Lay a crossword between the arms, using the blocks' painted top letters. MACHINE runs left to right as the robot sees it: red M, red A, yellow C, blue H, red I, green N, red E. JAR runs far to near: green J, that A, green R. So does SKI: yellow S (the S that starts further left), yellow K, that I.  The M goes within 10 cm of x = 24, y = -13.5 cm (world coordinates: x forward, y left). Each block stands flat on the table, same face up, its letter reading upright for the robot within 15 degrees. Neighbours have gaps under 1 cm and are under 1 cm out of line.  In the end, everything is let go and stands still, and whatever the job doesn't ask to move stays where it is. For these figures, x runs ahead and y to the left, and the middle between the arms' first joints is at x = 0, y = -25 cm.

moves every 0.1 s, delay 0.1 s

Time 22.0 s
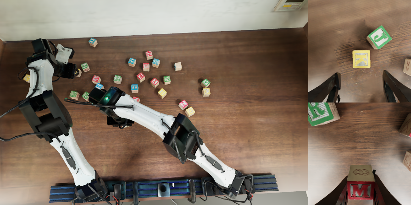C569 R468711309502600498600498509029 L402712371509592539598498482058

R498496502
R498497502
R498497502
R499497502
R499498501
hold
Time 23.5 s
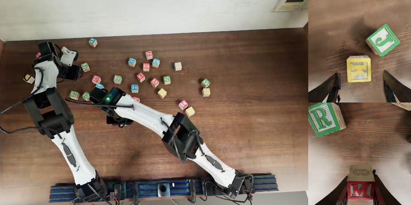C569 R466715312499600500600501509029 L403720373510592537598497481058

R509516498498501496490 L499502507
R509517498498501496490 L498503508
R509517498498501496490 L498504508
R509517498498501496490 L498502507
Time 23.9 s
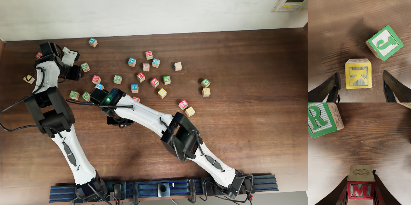C569 R466717312499600500600501509029 L403723374511592537598496481058

R510515498498501496490 L498500506
R510513498498501496490 L498497505
R509512498498501496490 L497496505
R509511498498501497490 L497496504
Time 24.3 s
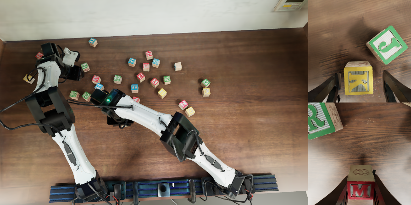C569 R466718312499600500600501509029 L403724374511592537598496481058

R509511498498501497490 L497496504
R508508498499500497490 L498497503
R504504499 L498497502
R502502499 L499498501
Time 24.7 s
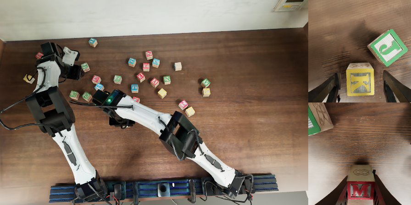C569 R468721311502600499600498509029 L403723375510592538598498481058

hold
hold
hold
hold
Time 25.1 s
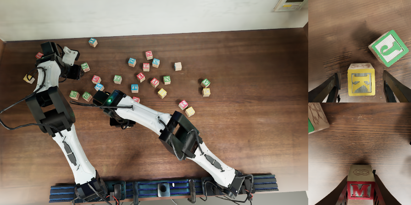C569 R469721311503600499600498509029 L403723375509592538598498482058

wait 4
R499498500
R499498500500500500521 L500499500500500500460
R499498500500500500521 L500499500500500500460
R499498500500500501514 L500499500500500500477
R499498500 L500499500500500500484
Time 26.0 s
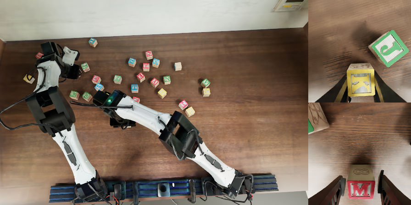C569 R469721311503600499600498509049 L403723375509592538598498482030

L500499500500500500484
L500499500500500500484
R496488502501500502500 L498482505503500501490
R492478504502500503500 L496465510505500502490
R492464505502500503500 L497453509505500501490
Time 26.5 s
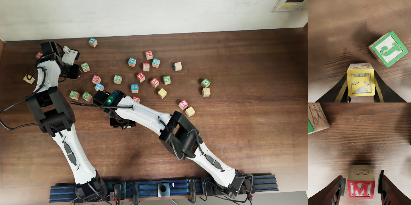C569 R469721311502600499600498509049 L403721376509592539598499482030

R492454505502500504500 L498446507504500501490
R496462506502494503500 L505453495503496501490
R499473506502488502500 L510459487503492501490
R502479506501483501500 L518469474501489501490
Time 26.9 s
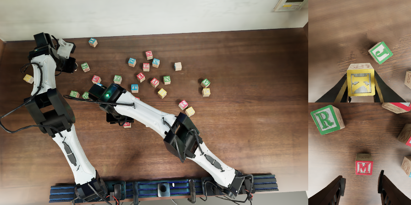C569 R467708312500600500599500513049 L403708376507591541599500484030

R505479507501480501500 L521476467500487501490
R507480511502478502500 L521484462499485501490
R510481512502477502500 L520489460499484500490
R513479512502476502505 L519491460499483500490
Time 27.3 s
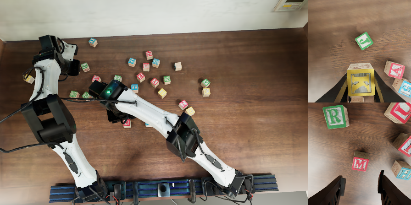C569 R469705314501600500594499533049 L411703367501591541600501496030

R516477511502476502505 L519492460499483500490
R518476511502476502505 L519493460499483501490
R518477511502476502500 L519494460500483501490
R518480511503476503500 L519496459500483501490
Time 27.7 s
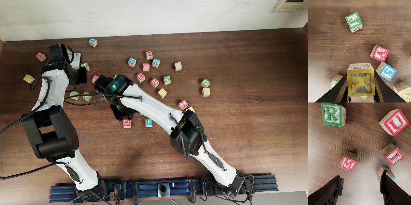C569 R474704318502600500586499551055 L418702357496591541600500509030

R517482511503475503500 L518498459500483501490
R517483512503475503500 L517500459500483501490
R516484513503475503500 L517502459501483502490
R517486512503475503500 L516503459501482502490
